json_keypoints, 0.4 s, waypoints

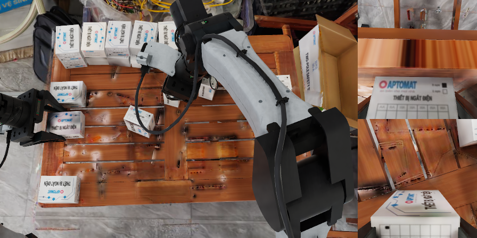R 398 27 54, 4 33 -94, 98 -18 -2, 50. L 292 272 19, 6 -59 -81, 99 14 -3, 63. Camera 100 -15 703, 32 3 -95, 10 -99 0
{"right": {"points": [393.4, -12.8, 167.5, 363.4, 32.9, 55.1, 432.7, 20.2, 53.5]}, "left": {"points": [285.0, 343.2, 115.4, 333.5, 278.4, 17.4, 251.1, 266.5, 19.9]}}

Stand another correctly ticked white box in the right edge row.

{"right": {"points": [390.8, -14.6, 175.8, 379.6, 26.6, 62.7, 407.5, 20.8, 61.4]}, "left": {"points": [287.0, 340.8, 125.6, 338.2, 272.9, 31.1, 255.3, 259.4, 33.2]}}
